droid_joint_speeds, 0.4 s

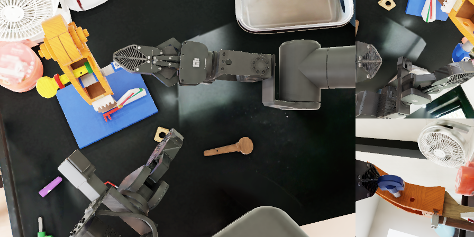R joints -52 -61 90 -108 135 34 4, 444 -12 235, 51 85 11, -84 52 -16, 0. L joints 8 37 -28 -151 111 22 59, 280 -38 199, 46 -70 -54, -1 -61 79, 1. Camera 190 1 928, 16 -8 -98, -46 -89 0

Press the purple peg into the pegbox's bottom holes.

[-0.03, -0.05, -0.01, -0.11, -0.02, -0.06, 0.02, 1.00, 0.00, 0.00, 0.00, 0.00, 0.00, 0.00, 0.00, 0.98]
